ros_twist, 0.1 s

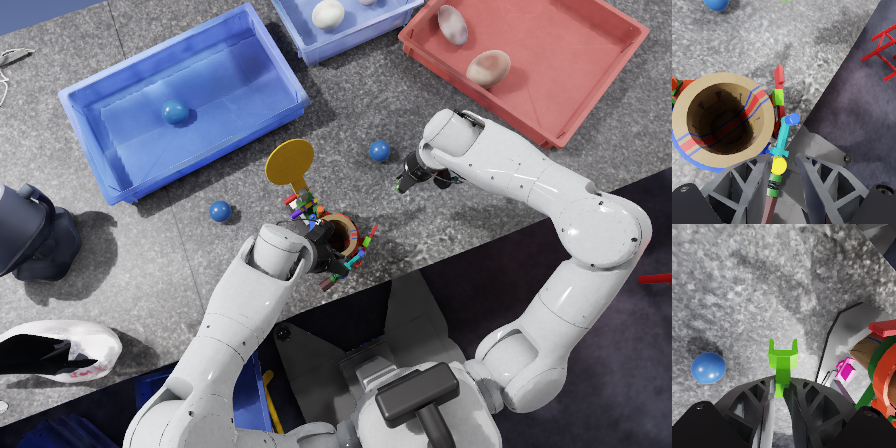R 465 -226 235, 11 23 -97, -50 85 14, 9. L 346 1 282, -3 -48 -87, -81 -50 30, 17. Camera 191 77 1257, 22 -10 -97, -41 -91 0

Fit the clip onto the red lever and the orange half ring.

right_twist: {linear: {x: -0.033, y: 0.064, z: 0.004}, angular: {x: 0.07, y: -0.12, z: 0.70}}
right_gripper: {position: 0.000}
left_twist: {linear: {x: 0.000, y: 0.000, z: 0.000}, angular: {x: 0.00, y: 0.00, z: 0.00}}
left_gripper: {position: 0.018}
